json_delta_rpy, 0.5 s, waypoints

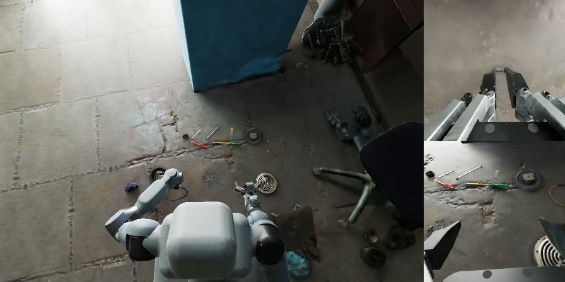R 296 -216 228, 80 11 -59, 14 -99 2, 101. L 289 207 23, -1 0 -100, 100 -4 -1, 13. Camera 77 -24 1554, 33 0 -94, 0 -100 0

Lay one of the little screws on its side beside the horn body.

{"left": {"position": {"x": -1.0, "y": 7.0, "z": -8.8}, "rotation": {"roll": -0.1, "pitch": -0.5, "yaw": 2.5}, "grip": 0.10}}
